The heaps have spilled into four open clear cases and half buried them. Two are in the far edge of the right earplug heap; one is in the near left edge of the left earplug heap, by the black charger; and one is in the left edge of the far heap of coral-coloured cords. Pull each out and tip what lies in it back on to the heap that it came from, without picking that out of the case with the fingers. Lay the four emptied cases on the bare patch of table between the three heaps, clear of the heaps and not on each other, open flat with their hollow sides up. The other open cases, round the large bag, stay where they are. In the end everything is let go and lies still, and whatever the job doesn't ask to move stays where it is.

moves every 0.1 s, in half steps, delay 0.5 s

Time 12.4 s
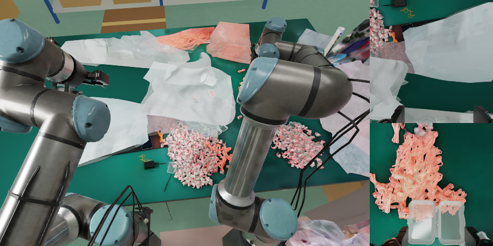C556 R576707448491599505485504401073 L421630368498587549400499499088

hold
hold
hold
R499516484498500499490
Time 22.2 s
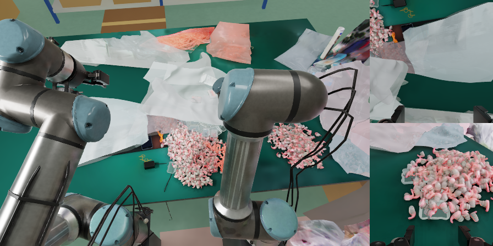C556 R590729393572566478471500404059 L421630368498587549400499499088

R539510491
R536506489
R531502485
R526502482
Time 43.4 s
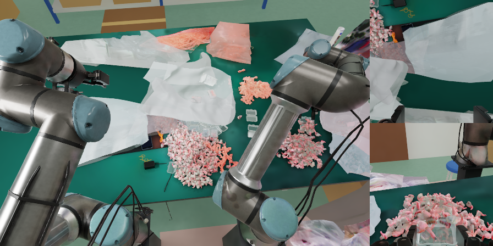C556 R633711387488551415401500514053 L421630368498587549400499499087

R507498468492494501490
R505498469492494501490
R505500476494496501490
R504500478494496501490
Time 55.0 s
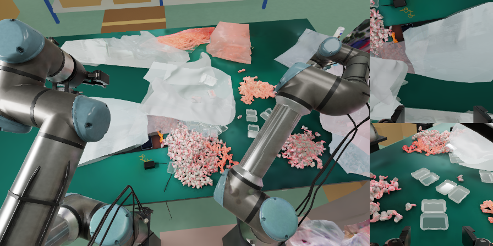C556 R617717425439564454440500580068 L421630368498587549400499499087

R502494501
hold
hold
hold
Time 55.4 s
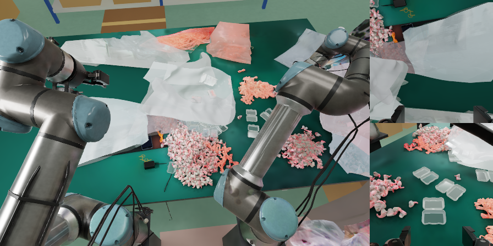C556 R620712427441567455440500580068 L421630368498587549400499499087

hold
hold
hold
L503506502498498499500
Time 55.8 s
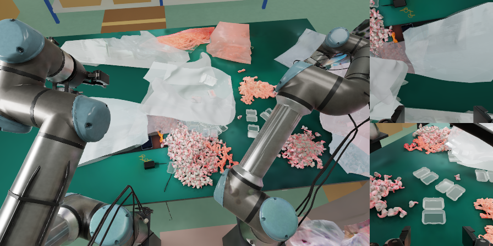C556 R620711428441568456440500580068 L421630368498587549400499499087

L513524510496494492500
L530552520492488484500
L550590530485482474500
L567626537479472462500
L584662538472464454500
L597692534463456445500
L605716523457448441500
L611732508449440435500
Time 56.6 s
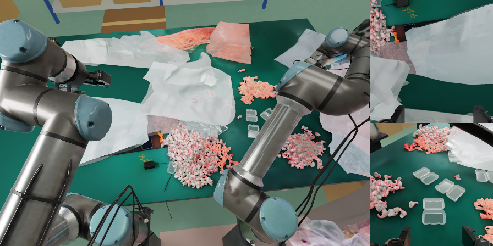C556 R620712427441568455440500580068 L425636370501589547400505494087

L611742488442434434500
L585686483453448450500
L581686465448444449500
L579682447443442450500
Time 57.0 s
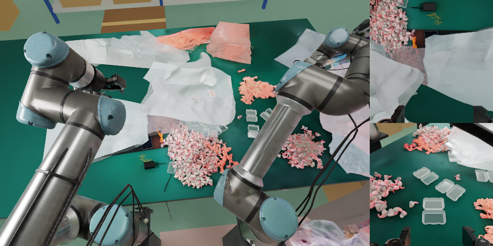C556 R620712427441568455440500580068 L434654374512592537405521479087

L582688427435434447500
L582688407428430446500
L577674390424430448500
L571652381423432453500
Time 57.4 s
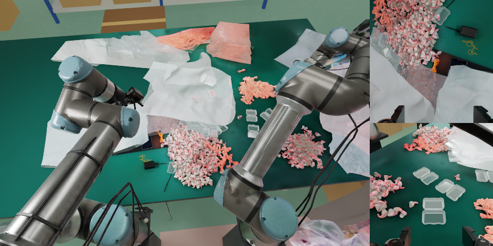C556 R620712427441568455440500580068 L446680373528593522421536451087

L561628378425438459500
L552602384432444464500
L543578395439452472500
L533556412450462477500
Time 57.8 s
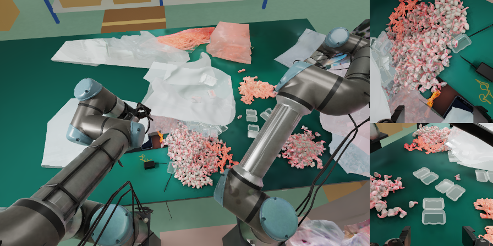C556 R620712427441568455440500580068 L456703365545589507446534423087

L523538435462472484500
L514522458476482489500
L508512476485490494500
L502506487492494497500
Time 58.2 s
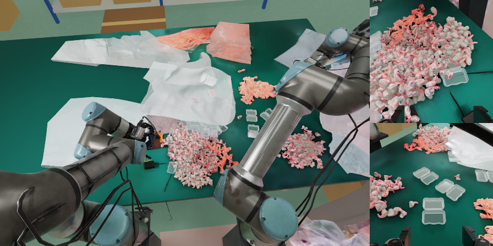C556 R620712427441568456440500580068 L464718351559580495472514405087

L502504494
L501502496
hold
hold
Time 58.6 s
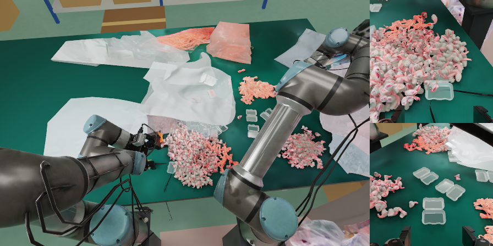C556 R620712427441568456440500580068 L466722343565575490483501401087

hold
hold
hold
L504510501500502500482
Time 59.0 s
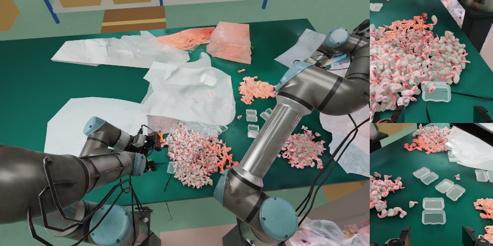C556 R620712427441568456440500580068 L466722343566575490485500401087

L510520500500502500482
L514528498500504500482
L518534499
L520536497500506500500
L521538498
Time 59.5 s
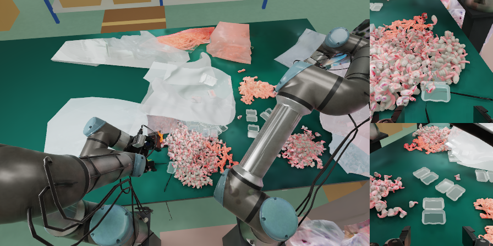C556 R620712427441568456440500580068 L467723343566574490485500401087

L522538497
L524538498500506500500
L525536496
L528534496
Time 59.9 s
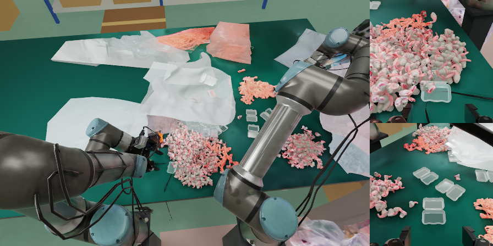C556 R620712427441568456440500580068 L468726342566574489484500401069

L531528495
L532524494
L532518494
L529512494
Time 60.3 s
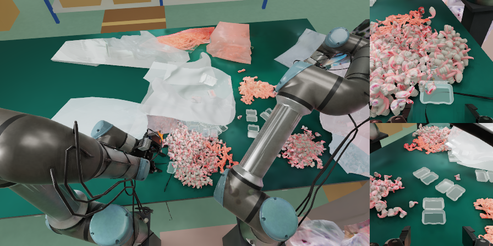C556 R620712427441568456440500580068 L471731342566574487481500402069

L524508495
L521504496
L515502496
L511500498
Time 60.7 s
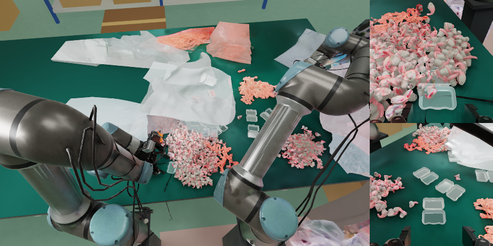C556 R620712427441568456440500580068 L475734341566574487480500402069

L508500499500502500460
L504500501500502500460
L503500500500502500460
hold
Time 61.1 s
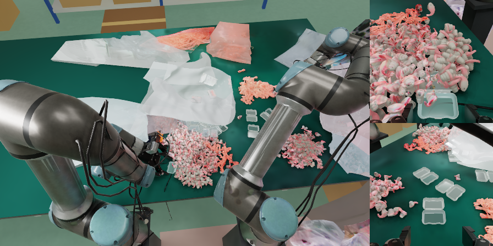C556 R620712427441568456440500580068 L478735341566574487480500402069

L502500501500500500460
L502500501500500500460
L502492501500500500460
L502484501
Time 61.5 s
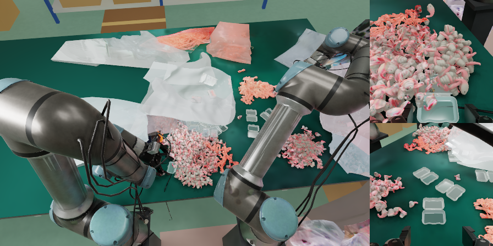C556 R620712427441568456440500580068 L478735340565574486480500402054

L500466500
L499450502
L499428502
L499410502
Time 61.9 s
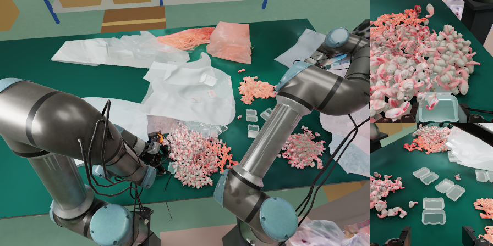C556 R620712427441568456440500580068 L479735341565574486480500402054

L516412505498500486490
L535420506496500475490
L552430511493500465490
L562438514494500461490
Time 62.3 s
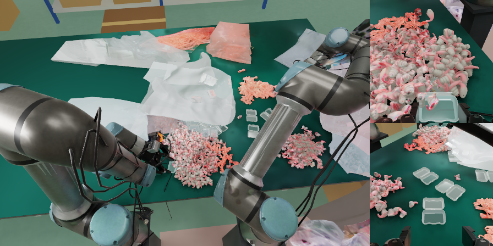C556 R620712427441568456440500580068 L479729341565574486480499402054

L562454514493500460490
L559470514493500462490
L553482512492500464490
L549490511492498467490
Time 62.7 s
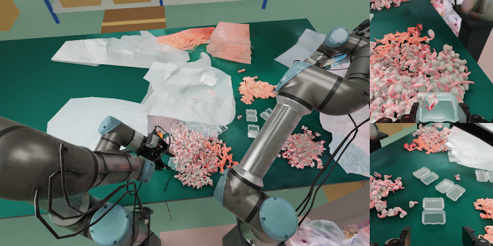C556 R620712427441568456440500580068 L481720341570570485479500402054

L536494509495498474490
L534496508495498476490
L530498507496500479490
L530498507496500479490
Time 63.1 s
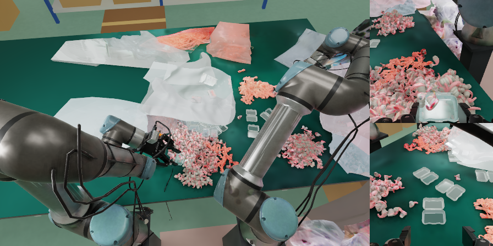C556 R620712427441568456440500580068 L490715343581556483479500402054

L528498506494500481490
L528498506496500482490
L525500506495500484490
L524500505496500485490
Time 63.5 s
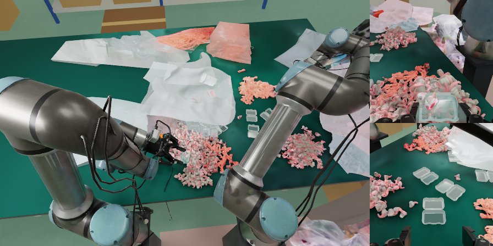C556 R620712427441568456440500580068 L494714344586547482480500402054

L518500503498500489490
L528486506498500486490
L543474509496500482490
L537476507496500485490
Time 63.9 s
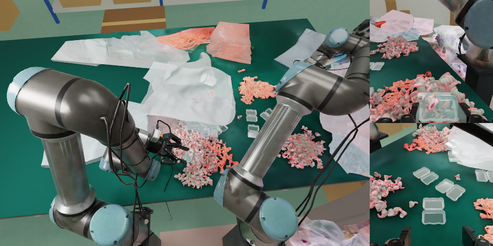C556 R620712427441568456440500580068 L497714345590540481480500402054

L528480506497500488490
L516488502498500493490
L507494500
L503498500
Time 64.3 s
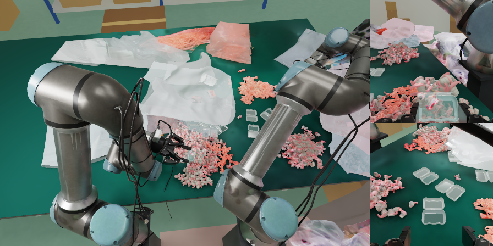C556 R620712427441568456440500580068 L500713346592534481480500402054

hold
hold
hold
hold
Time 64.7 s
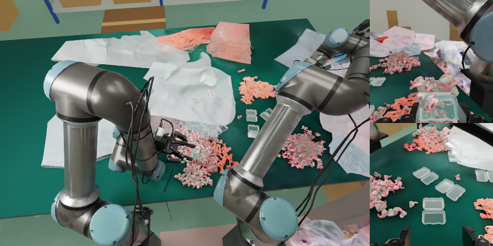C556 R620712427441568456440500580068 L504711346594530480479500402054

hold
L500500500456486509490
L500500500411472519490
L500500500370458528490
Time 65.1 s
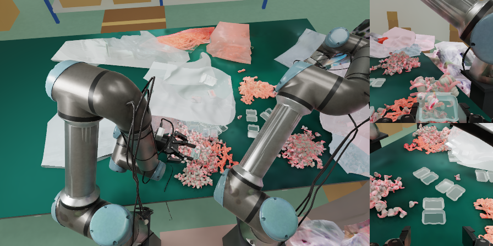C556 R620712427441568456440500580068 L504711346594529480480500402054

L500500500341450533490
L500500500327446535490
L500500500318444537490
L500500500311442539490
L500500500306440540490
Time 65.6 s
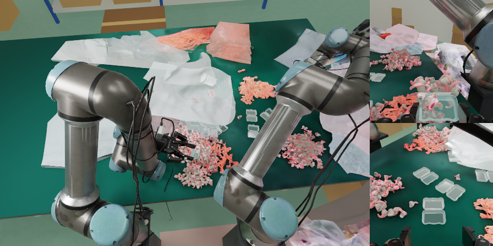C556 R620712427441568456440500580068 L504711346594529481490470405054

L500500500299438542490
L500500500292436545490
L500498500287434546490
L500498500281432546490
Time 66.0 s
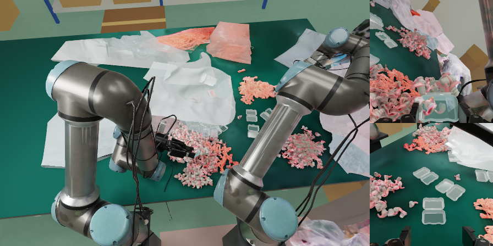C556 R620712427441568456440500580068 L504711346594529481511423437054

L500498500275430547490
L500498500269428550490
L502498501307440541490
L502498501346452533490
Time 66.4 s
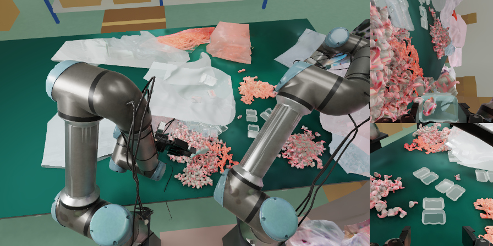C556 R620712427441568456440500580068 L504711346594529480532406512054

L502498501385464524490
L502498501422476517490
L500498500503500500490
L500498500568520486490
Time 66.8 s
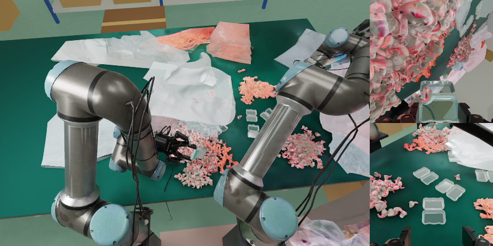C556 R620712427441568456440500580068 L504711346594529480535434567054

L500498500622538474490
L500498500654548467490
L500500500672554463490
L500500500680556462490
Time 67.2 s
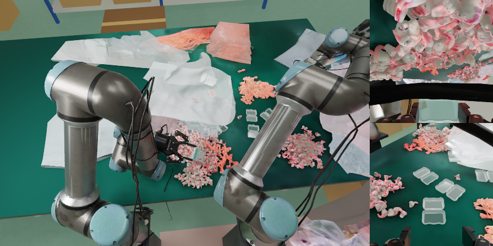C556 R620712427441568456440500580068 L504711346594529480528474592054

L500500500689558461490
L500500500694560460490
L500500500701562458490
L500500500707564457490
